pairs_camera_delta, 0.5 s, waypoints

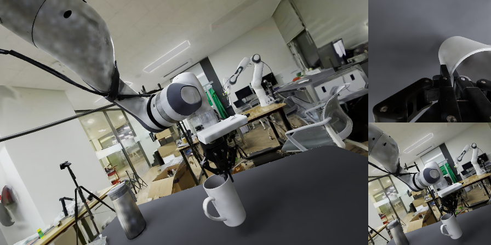R 137 173 420, 41 91 -2, -88 39 -26, 7. Camera 375, -44 -90 0

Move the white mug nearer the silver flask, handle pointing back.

position x=-23 y=+24 z=+82 rotation rx=-8.9 ry=-19.0 rz=+1.0 grip=-6
